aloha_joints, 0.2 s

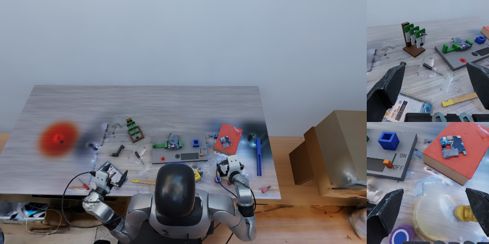R joints 17 -30 -25 -51 38 67 14, 227 -213 76, 76 21 -61, 24 -97 -4, 82. L joints 17 20 75 -38 -20 47 -83, 165 288 158, 90 -36 -26, -36 -93 4, 82. Camera -99 -28 1049, 50 3 -87, 2 -100 -2
[0.298, 0.351, 1.303, -0.662, -0.353, 0.812, -1.452, 1.00, 0.292, -0.518, -0.442, -0.888, 0.670, 1.161, 0.247, 1.00]

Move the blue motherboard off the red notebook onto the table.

[0.298, 0.351, 1.303, -0.662, -0.353, 0.812, -1.452, 1.00, 0.190, -0.600, -0.565, -0.823, 0.805, 1.324, 0.328, 0.86]
